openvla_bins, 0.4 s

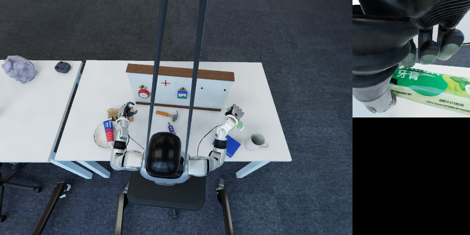R 302 -36 1034, -34 -24 91, 69 -72 7, 28, tips -40 72 130, -38 114 129, -32 75 77, -47 78 73, -57 81 60. L -250 -56 1097, 73 -22 65, -45 -86 21, 37, tips 12 72 133, 10 122 131, 14 81 76, 29 84 75, 42 84 66. Camera 1057, 2 -48 -88

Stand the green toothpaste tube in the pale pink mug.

146 131 95 163 128 153 0 128 128 128 128 128 128 128 128 128 128 128 128 128 128 128 111 123 130 112 95 149 106 128 128 128 128 128 128 128 128 128 128 128 128 128 128 128
